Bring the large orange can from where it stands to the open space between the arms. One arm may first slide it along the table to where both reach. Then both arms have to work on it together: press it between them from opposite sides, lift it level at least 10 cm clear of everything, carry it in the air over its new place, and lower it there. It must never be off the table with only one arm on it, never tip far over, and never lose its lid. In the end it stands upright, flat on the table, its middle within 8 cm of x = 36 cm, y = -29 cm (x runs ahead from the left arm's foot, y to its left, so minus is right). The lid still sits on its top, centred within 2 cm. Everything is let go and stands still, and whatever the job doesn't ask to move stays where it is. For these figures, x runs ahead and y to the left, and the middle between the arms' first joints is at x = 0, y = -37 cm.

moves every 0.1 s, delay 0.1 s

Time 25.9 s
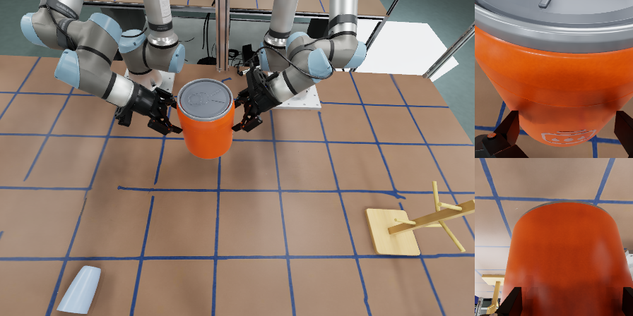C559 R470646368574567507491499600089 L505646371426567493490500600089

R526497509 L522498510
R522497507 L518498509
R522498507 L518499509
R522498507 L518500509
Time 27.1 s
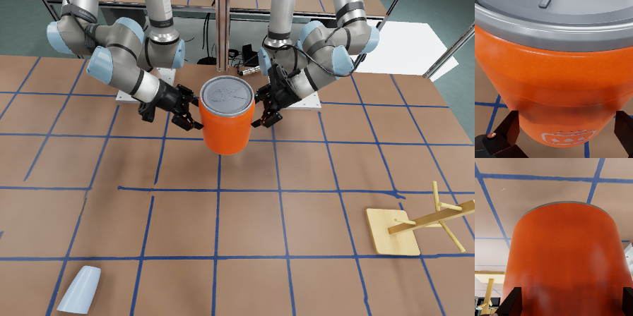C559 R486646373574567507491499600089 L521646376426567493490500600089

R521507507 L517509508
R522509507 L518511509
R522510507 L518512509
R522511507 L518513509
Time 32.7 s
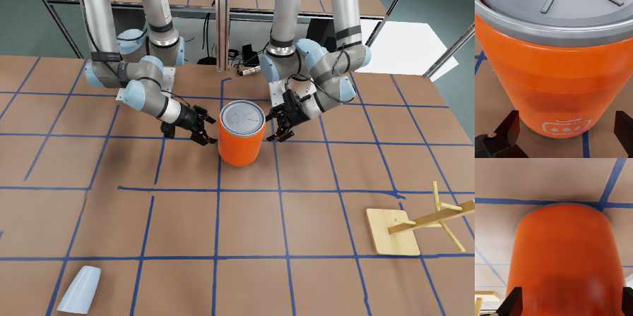C559 R492672377574567507491499600088 L540672382426567493491500600088

R463464496 L537464503
R474474497 L525474503
R485484498 L515485502
R492491499 L508492501
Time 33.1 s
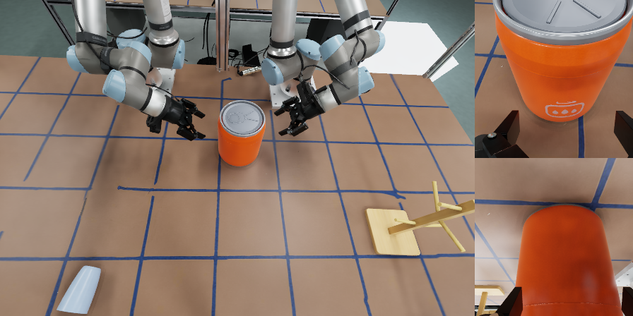C559 R484664376574567507491499600088 L548664383426567493491500600088

R496495499 L504496500
R498497499 L502498499
hold
hold
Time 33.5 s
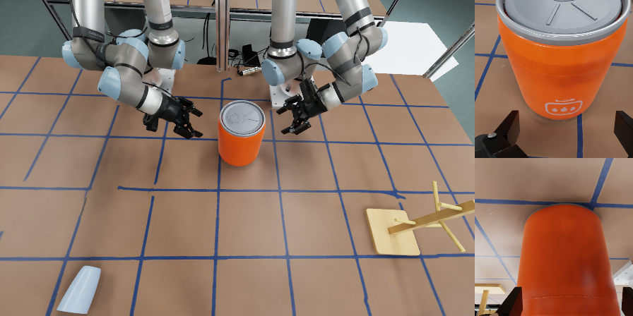C559 R483662376574567507491500600088 L549663383426567493491500600088

hold
R501502500
R501502500
R501502501
R501502501
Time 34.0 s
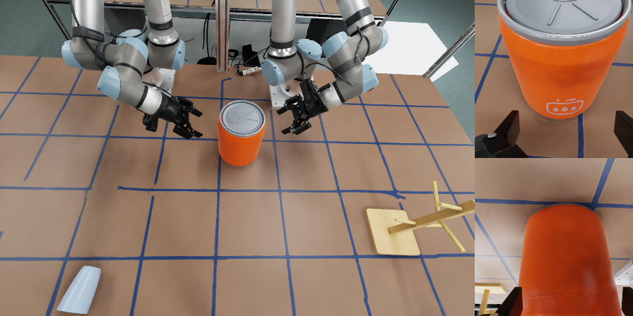C559 R483662375574567507491500600088 L549663382426567493490500600088

R501501501
hold
hold
hold
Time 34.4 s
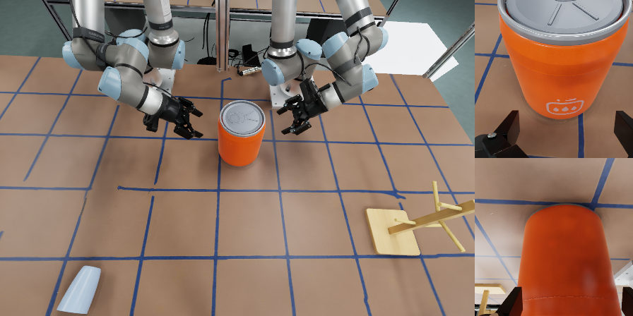C559 R483663376574567507491500600088 L549663382426567493491500600088

hold
hold
hold
hold
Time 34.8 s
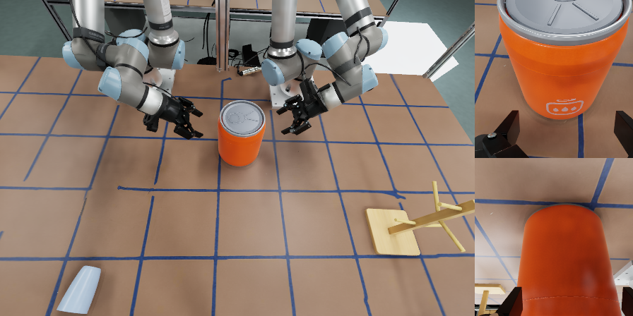C559 R483663376574567507491499600088 L549663382426567493490500600088

hold
hold
hold
hold
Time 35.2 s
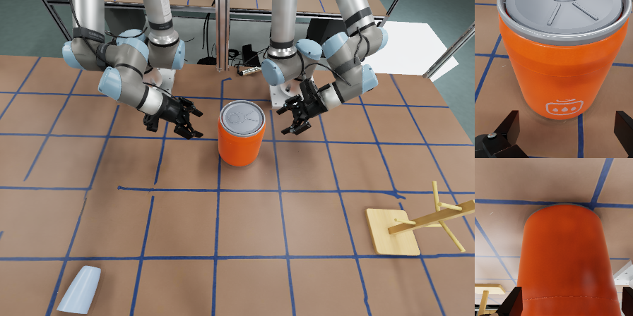C559 R483663376574567507491499600088 L549663382426567493490500600088

hold
hold
hold
hold
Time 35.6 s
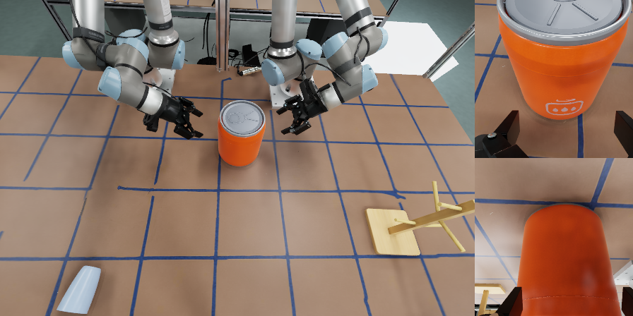C559 R483662376574567507491500600088 L549663382426567493491500600088

done
